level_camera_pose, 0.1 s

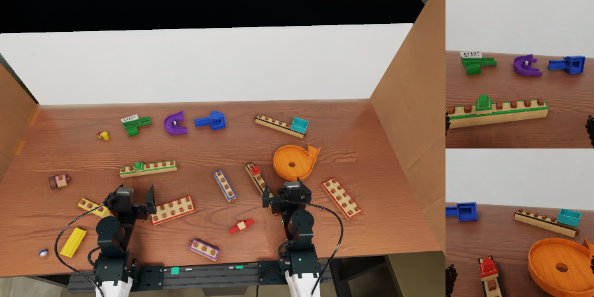R 195 786 398, -7 7 99, 99 -13 8, 102. L -277 793 379, 9 9 99, 99 -7 -8, 103. Camera 964, 0 83 56, 100 0 0
R549697349493507599599487508102 L431698345509509599599493492103

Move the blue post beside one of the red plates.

R548696350493509599599487508102
